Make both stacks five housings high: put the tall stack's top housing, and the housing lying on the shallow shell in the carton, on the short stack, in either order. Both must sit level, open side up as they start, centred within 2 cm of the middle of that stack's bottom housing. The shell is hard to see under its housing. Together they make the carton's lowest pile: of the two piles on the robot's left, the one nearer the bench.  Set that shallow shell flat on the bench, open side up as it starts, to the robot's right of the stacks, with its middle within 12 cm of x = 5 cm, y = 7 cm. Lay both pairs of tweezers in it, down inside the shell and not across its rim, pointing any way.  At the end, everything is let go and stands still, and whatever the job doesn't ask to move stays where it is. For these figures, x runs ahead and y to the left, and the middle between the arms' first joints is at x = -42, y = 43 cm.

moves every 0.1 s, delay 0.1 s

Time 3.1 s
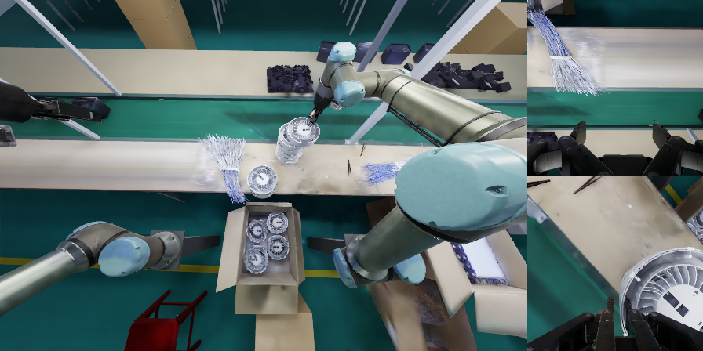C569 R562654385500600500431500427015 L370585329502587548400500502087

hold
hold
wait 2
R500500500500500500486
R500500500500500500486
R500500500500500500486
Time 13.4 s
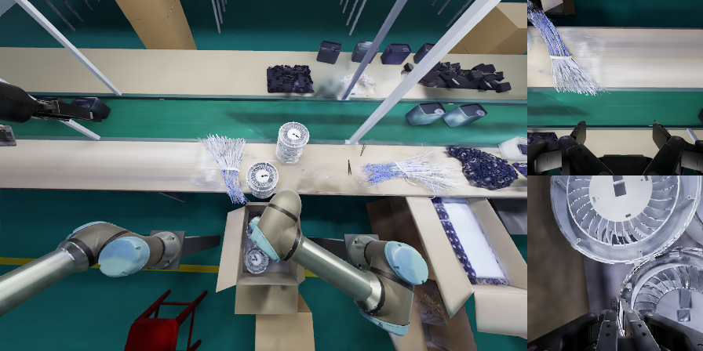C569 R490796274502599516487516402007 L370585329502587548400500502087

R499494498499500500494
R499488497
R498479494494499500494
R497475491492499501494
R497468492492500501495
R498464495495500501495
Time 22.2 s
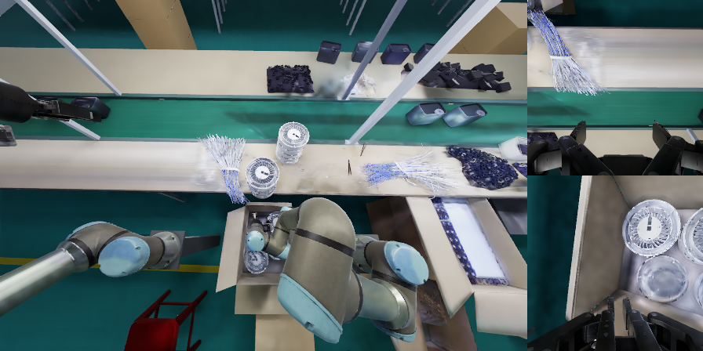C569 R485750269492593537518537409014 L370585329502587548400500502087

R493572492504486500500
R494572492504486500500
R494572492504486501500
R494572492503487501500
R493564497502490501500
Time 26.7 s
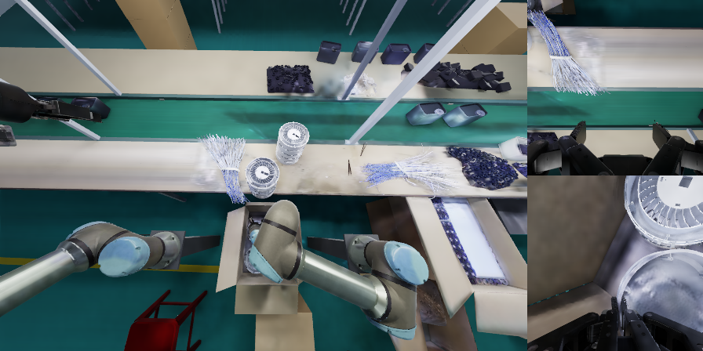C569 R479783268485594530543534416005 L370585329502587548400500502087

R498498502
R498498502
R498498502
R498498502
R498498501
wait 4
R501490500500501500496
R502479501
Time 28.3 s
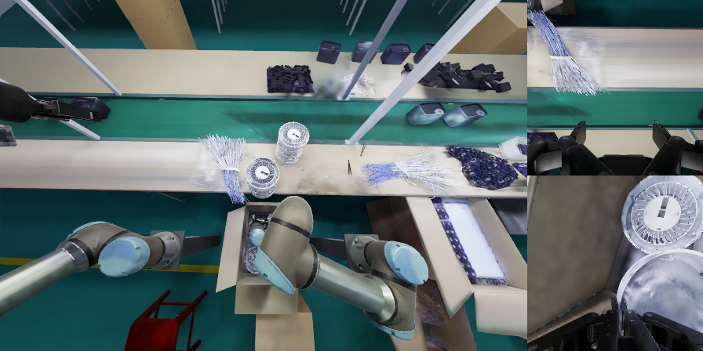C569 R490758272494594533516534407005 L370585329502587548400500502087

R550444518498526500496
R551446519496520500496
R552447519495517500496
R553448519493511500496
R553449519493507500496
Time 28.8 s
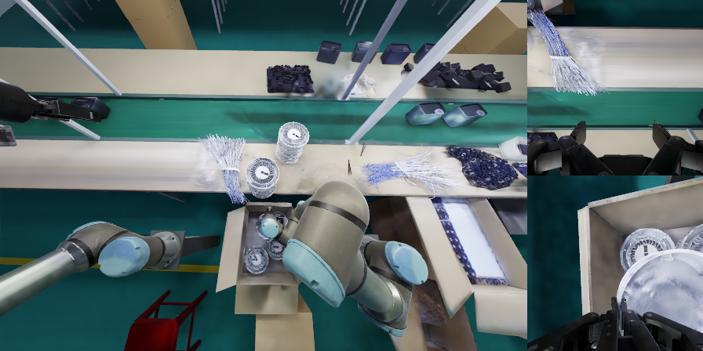C569 R514733281503596527489527404005 L370585329502587548400500502087

R554451520492503501496
R554451521491501501496
R555453523491501501496
R555455525491501501496
R557460529492503501496
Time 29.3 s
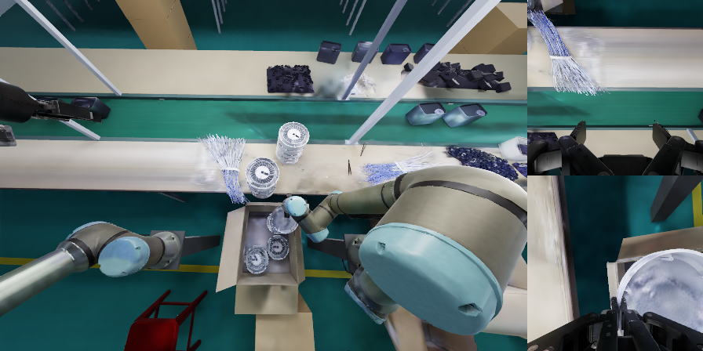C569 R536713290502599515486515402005 L370585329502587548400500502087

R558464532493504501496
R558470537494507501496
R558475540494508501496
R557482546495510501496
R556487549496510501496
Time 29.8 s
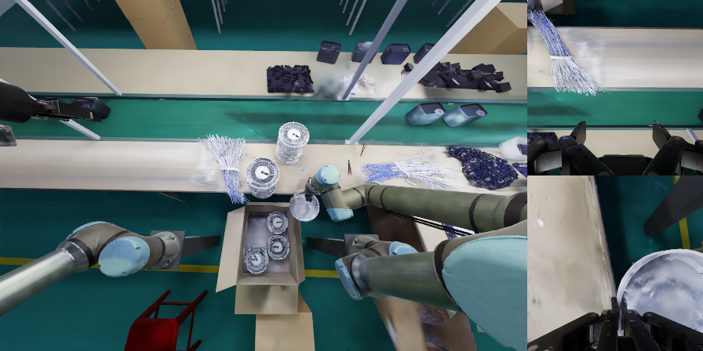C569 R566699310501600504474504403005 L370585329502587548400500502087

R554494552497512501496
R553498553498513501496
R552503555498514501496
R552506555498514501496
R552507555498514501496
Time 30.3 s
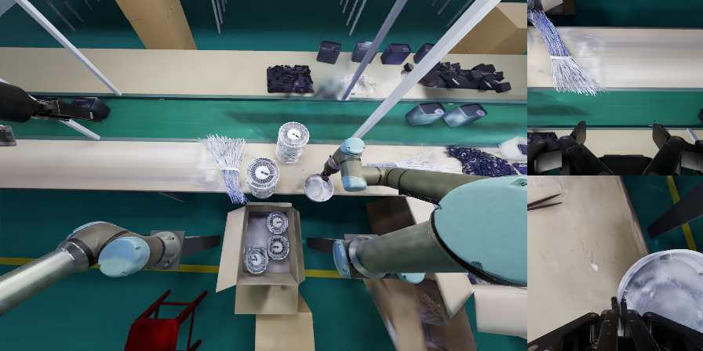C569 R588698332500600501456501410005 L370585329502587548400500502087

R551507555499514501496
R550506554499514501496
R550506554499515501496
R541511544498512500496
R533516535498510500496
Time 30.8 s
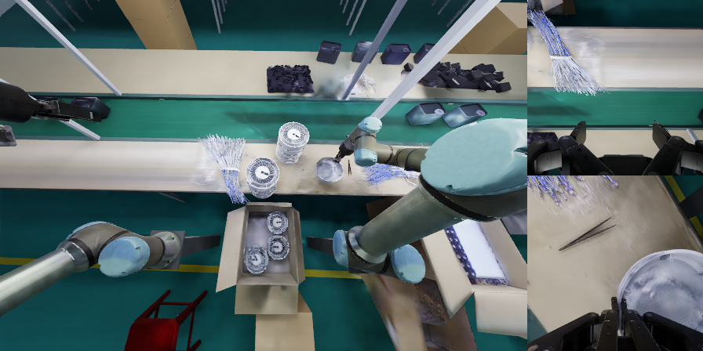C569 R610700357499600499437499422005 L370585329502587548400500502087

R518524518499505500496
R510528509
R501525501
R500518499
R500509499
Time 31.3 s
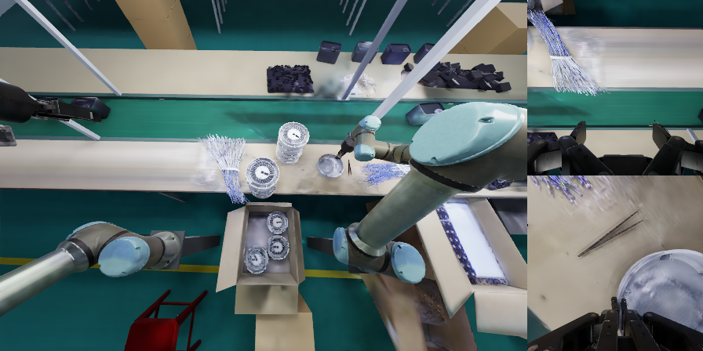C569 R615710362499600499434499425005 L370585329502587548400500502087

R500505499
R500503498
R500502499
R500502499
hold
hold
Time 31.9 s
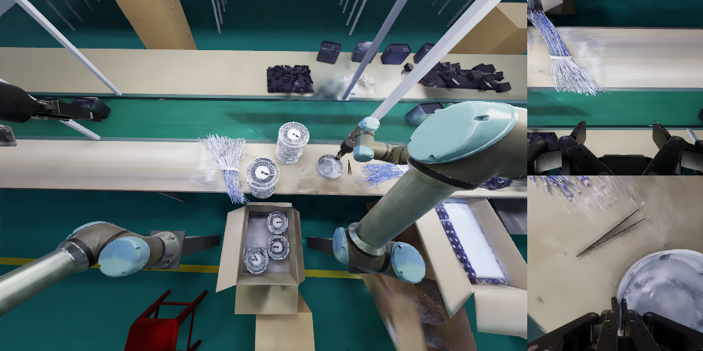C569 R615711362499600499434498425005 L370585329502587548400500502087

hold
hold
R500500500500500500526
R500500500500500500526
R500500500500500500526
R500500500500500500513
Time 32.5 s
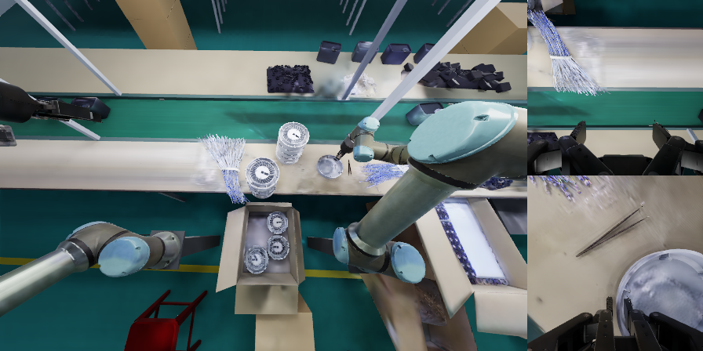C569 R615711362499600499434498425031 L370585329502587548400500502087

hold
R501500501
R501491501
R500482501
R505472496500504500500
R511469492501508500500
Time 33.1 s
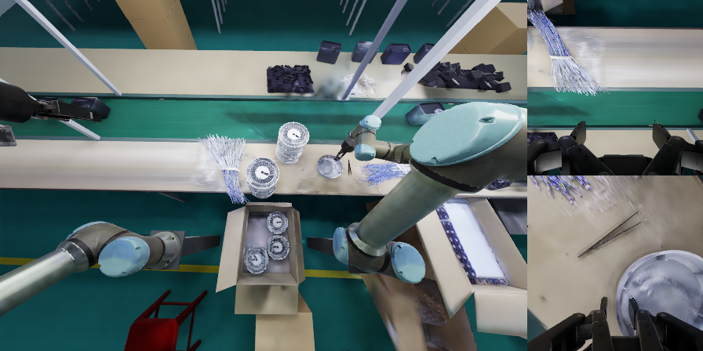C569 R616705361499600498432498427031 L370585329502587548400500502087

R523475483501519499500
R530483477501527499500
R531496477500534499500
R526503481501536499500
R522509485500537499500
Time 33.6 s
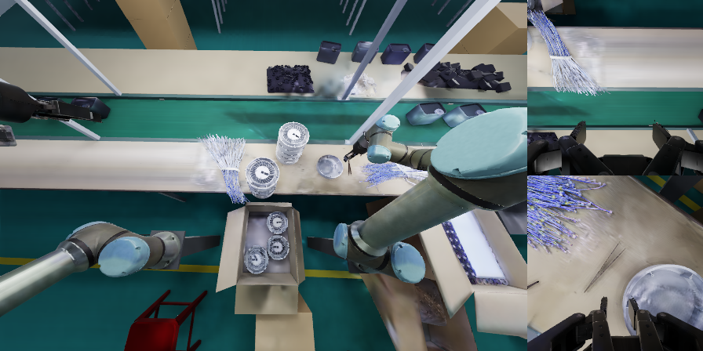C569 R627700353499600500409499459031 L370585329502587548400500502087

R522510485500538499500
R519509487500533500500
R516510488500529500500
R511507491500520500500
R508505494500514500500
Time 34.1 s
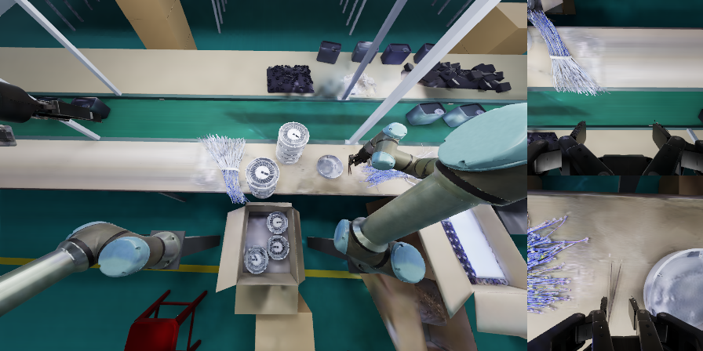C569 R635705347500600500400500510031 L370585329502587548400500502087

R503502497500506499500
hold
hold
hold
hold
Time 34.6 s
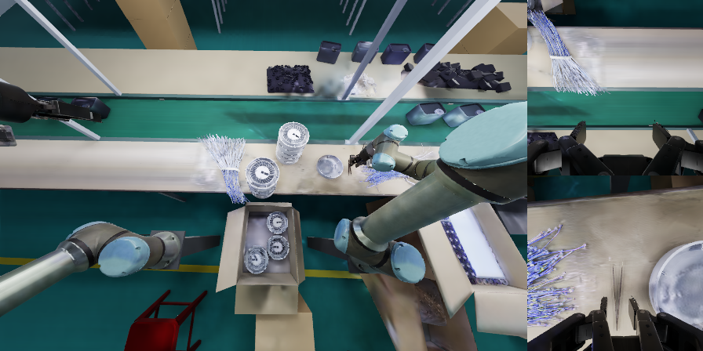C569 R636705347500600500401500513031 L370585329502587548400500502087

R500509499
R500518500
R499524500
R500522500
R499518499
R500514499
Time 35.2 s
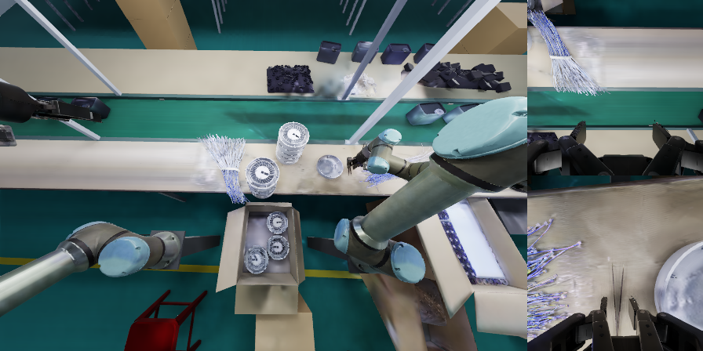C569 R636714347500600500401500513031 L370585329502587548400500502087

R500508500
R500503500
hold
hold
hold
R501499500500500500470
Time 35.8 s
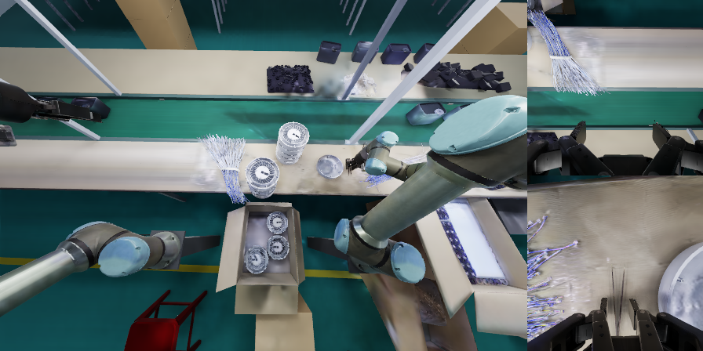C569 R636716347500600500401500513031 L370585329502587548400500502087

R501499500500500500470
R500499500500500500471
R501499501500500500487
hold
R500499501
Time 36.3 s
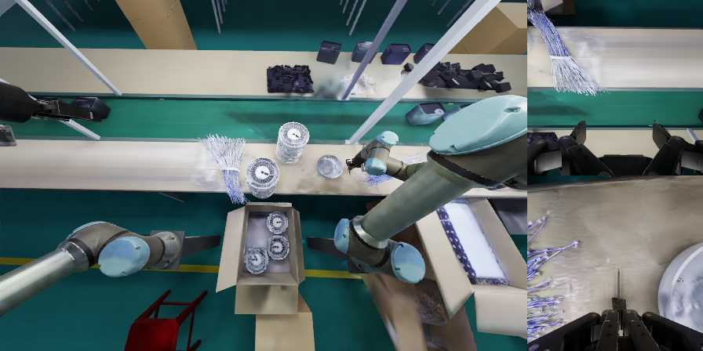C569 R636716347500600499401500513003 L370585329502587548400500502087

R500492500
R500486500
R500476500
R500472500
R500474501
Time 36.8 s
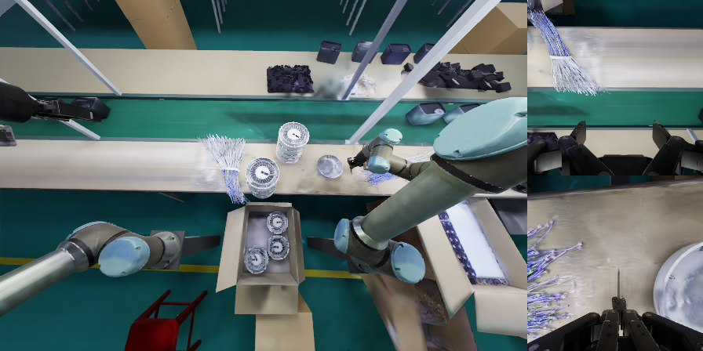C569 R636708347500600499401500513003 L370585329502587548400500502087

R500480500
R500490500
R500496500
hold
hold
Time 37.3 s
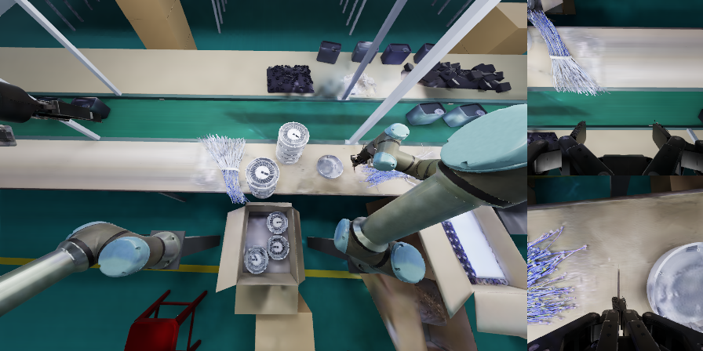C569 R636703347500600500401500513003 L370585329502587548400500502087

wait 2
R491500501500505500498
R482498502500510500498
R462496503500517500498
R449495503500521500498
R436494504500521500498
R433494504500519500498
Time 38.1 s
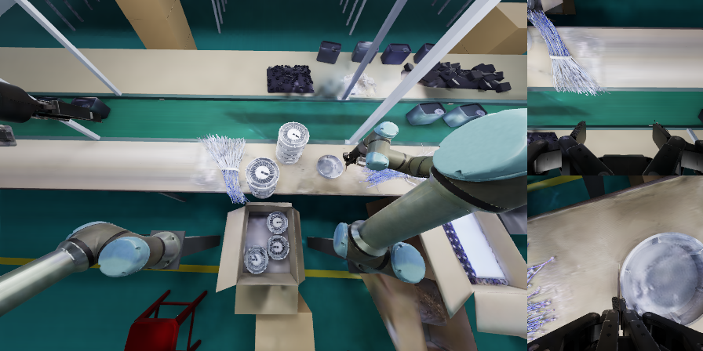C569 R616702348500600499409500541003 L370585329502587548400500502087

R441496504500515500498
R451499504501512500498
R471508502501507500498
R483516501500504500498
R495522500
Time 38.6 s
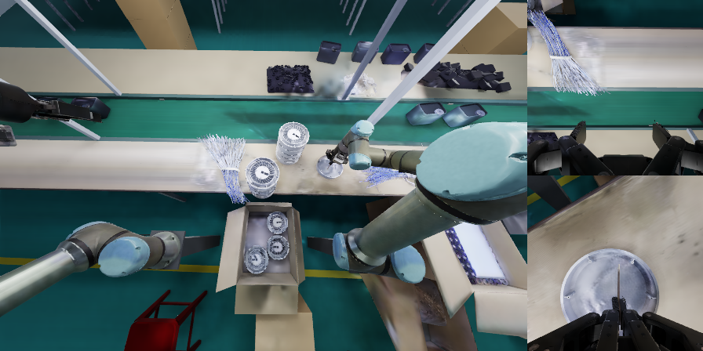C569 R600705350500600500416500554003 L370585329502587548400500502087

R497523499
R499520500
R499518499
R499515499
R499513499
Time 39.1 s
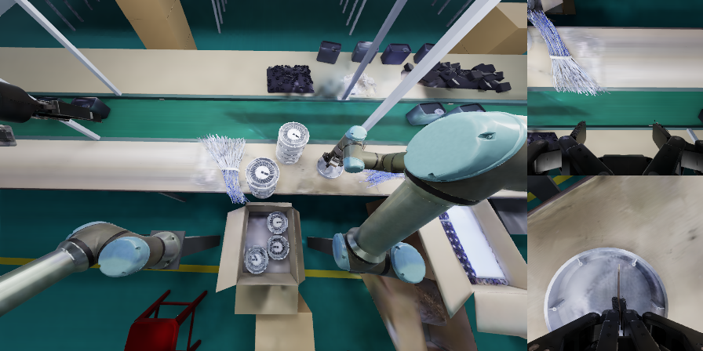C569 R599712350500600500416500554003 L370585329502587548400500502087

R499507499
R499503499
hold
hold
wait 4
R500500499500500500528
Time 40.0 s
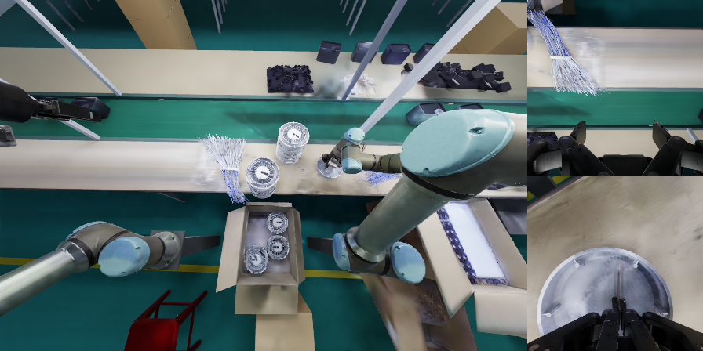C569 R599714350500600500416500554003 L370585329502587548400500502087

R500500499500500500528
R500499500500500500527
R500499501500500500515
hold
R500498501
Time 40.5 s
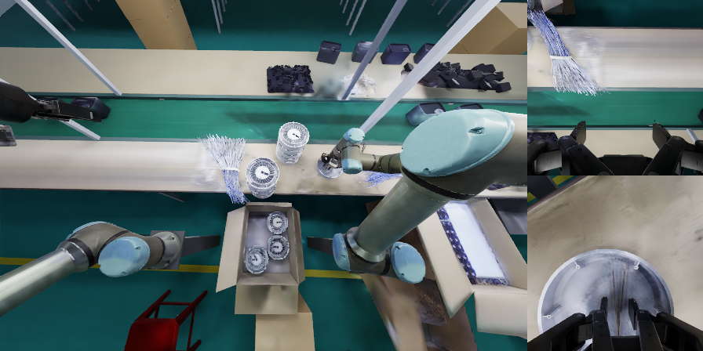C569 R599714349500600499416501554031 L370585329502587548400500502087

R500488501
R500478501
R506470503
R511468505501499500500
R531477513501498500500
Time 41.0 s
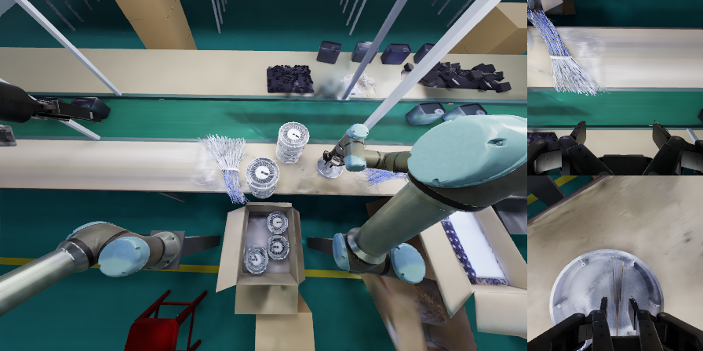C569 R601705350500600500415500553031 L370585329502587548400500502087

R545487520500497500500
R562498527
R567502528499498500500
R571506528
R570507528
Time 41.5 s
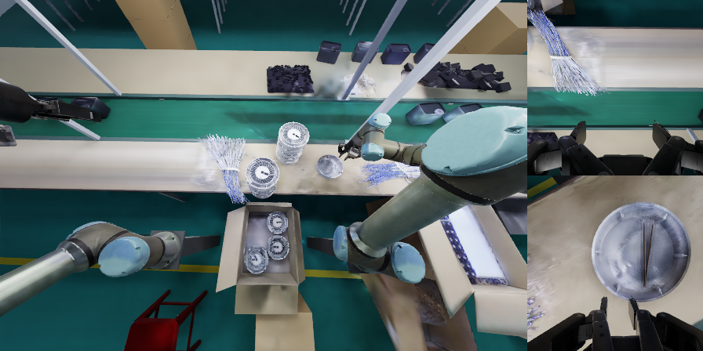C569 R627702361500600500413501550031 L370585329502587548400500502087

R570507528500499501500
R571507529
R564506526
R558506523
R540505515
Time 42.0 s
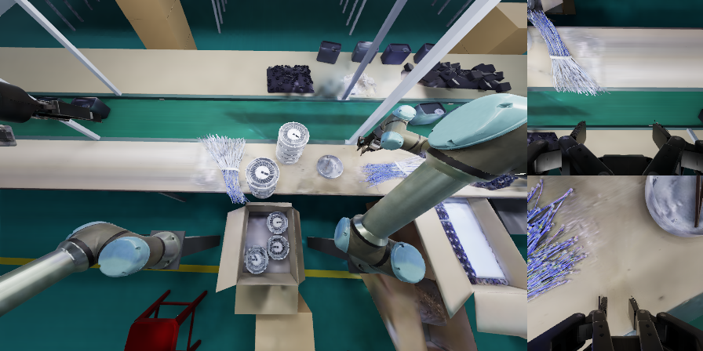C569 R657704374500600500413500549031 L370585329502587548400500502087

R528504510
R511503504
R506502502
R501502499
hold
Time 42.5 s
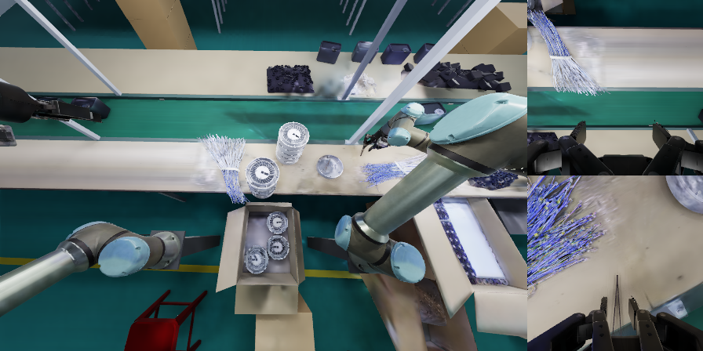C569 R664705377500600500413500549031 L370585329502587548400500502087

R500502499
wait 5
R500509500
R499518500
R499524500
R499523500
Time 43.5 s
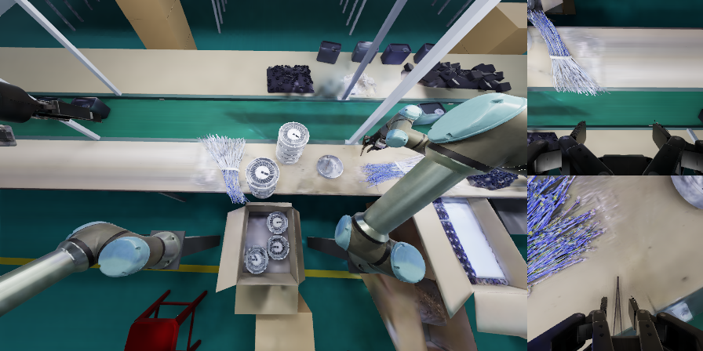C569 R664710376500600500413500549031 L370585329502587548400500502087

R499518501
R499514501
R499507501
R499503501
hold
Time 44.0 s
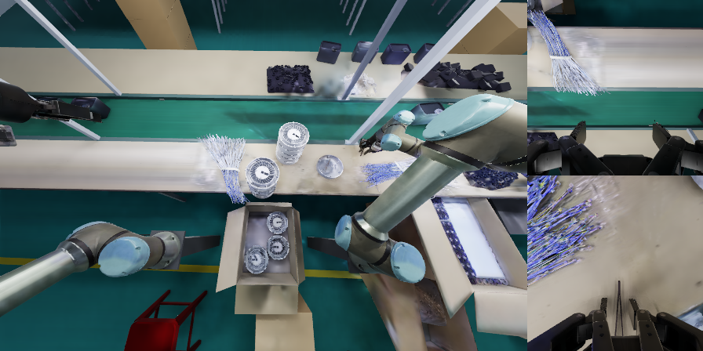C569 R664716376499600500413500550031 L370585329502587548400500502087

hold
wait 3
R500500500500499500470
R500499500500499500470
R500499500500500500470
R500497499500500500486
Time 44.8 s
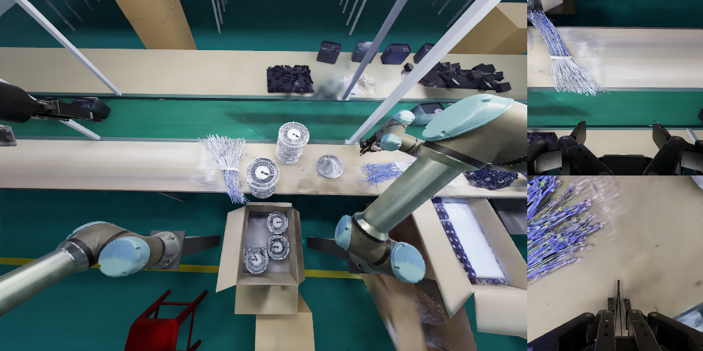C569 R664716376500600500413500549003 L370585329502587548400500502087

R501497500
R501497500
R501491500
R501484500
R501474500
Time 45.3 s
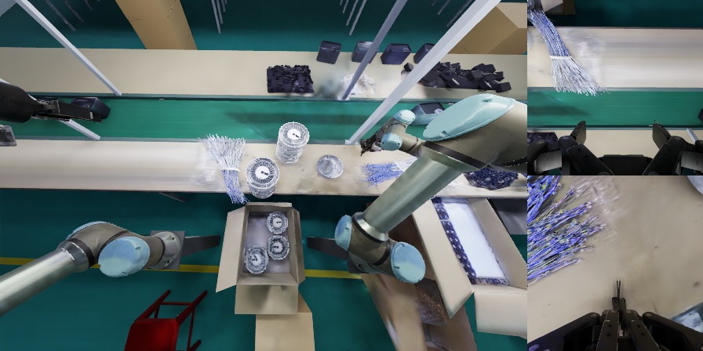C569 R663713376500600500413500549003 L370585329502587548400500502087

R501470500
R501472501
R502478501
R501489501
R501494501
